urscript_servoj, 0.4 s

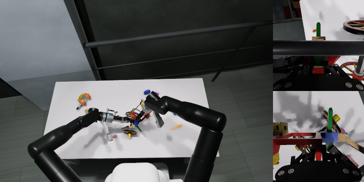R joints 117 23 -127 -87 -53 -51 -10, 418 -36 185, -7 32 -94, -68 68 28, 12. L joints -94 46 123 -89 39 -39 19, 405 11 164, -5 -88 -47, 13 46 -88, 16. Camera 50 -2 1277, 46 -3 -89, -6 -100 0
servoj([2.0400, 0.4010, -2.2207, -1.5205, -0.9308, -0.8846, -0.1785]) # right
rq_move(210) # right
servoj([-1.6367, 0.8048, 2.1514, -1.5496, 0.6734, -0.6860, 0.3270]) # left
rq_move(195) # left

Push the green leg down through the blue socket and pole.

servoj([2.0395, 0.4020, -2.2197, -1.5204, -0.9315, -0.8852, -0.1803]) # right
rq_move(255) # right
servoj([-1.6237, 0.8069, 2.1556, -1.5838, 0.6677, -0.6478, 0.3105]) # left
rq_move(255) # left
